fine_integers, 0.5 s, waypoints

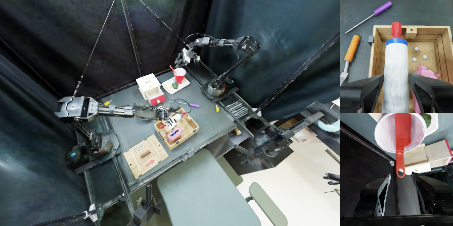R 275 -253 185, 28 58 -77, -87 48 5, 45. L -104 9 121, 6 -55 -84, -100 -10 -1, 39. Camera -434 216 837, 45 -26 -85, -50 -87 0
27478,-25285,18546,-12604,21841,5132,4502,-10450,877,12135,19911,-18108,6022,3938

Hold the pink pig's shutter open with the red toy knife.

27396,-25324,17930,-14378,20602,4476,4626,-10377,826,11537,19883,-18042,6019,0
